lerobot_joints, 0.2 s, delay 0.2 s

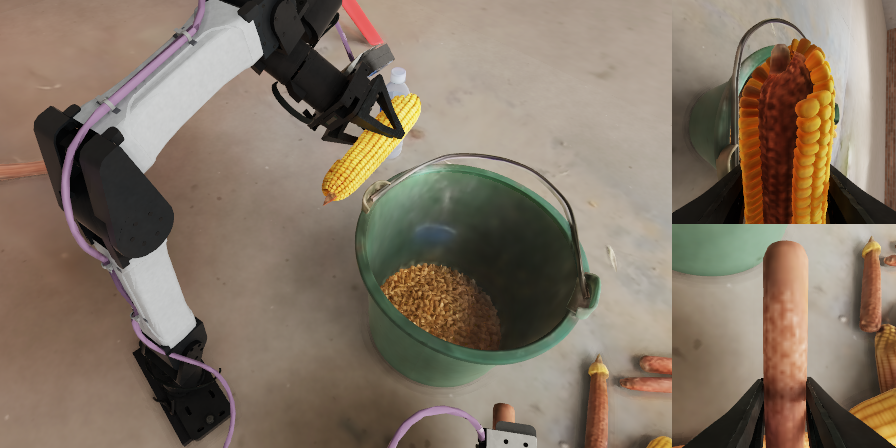R joints 57 89 49 -17 22 7, 252 -68 99, 59 21 -78, 60 -76 25, 25. L joints 16 95 107 -76 49 -13, 374 314 342, 48 -65 -59, 6 -64 76, 48. Camera 35 6 725, 40 48 -79, 77 -63 1
{"right_j1.pos": 56.8, "right_j2.pos": 88.8, "right_j3.pos": 48.9, "right_j4.pos": -17.3, "right_j5.pos": 22.3, "right_j6.pos": 7.5, "right_grip.pos": 28, "left_j1.pos": 15.9, "left_j2.pos": 95.4, "left_j3.pos": 106.9, "left_j4.pos": -76.0, "left_j5.pos": 49.3, "left_j6.pos": -12.7, "left_grip.pos": 53}

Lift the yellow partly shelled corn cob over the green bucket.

{"right_j1.pos": 47.8, "right_j2.pos": 97.2, "right_j3.pos": 52.0, "right_j4.pos": -10.4, "right_j5.pos": 15.6, "right_j6.pos": 7.1, "right_grip.pos": 0, "left_j1.pos": 7.3, "left_j2.pos": 89.4, "left_j3.pos": 95.4, "left_j4.pos": -54.6, "left_j5.pos": 53.8, "left_j6.pos": -34.2, "left_grip.pos": 5}
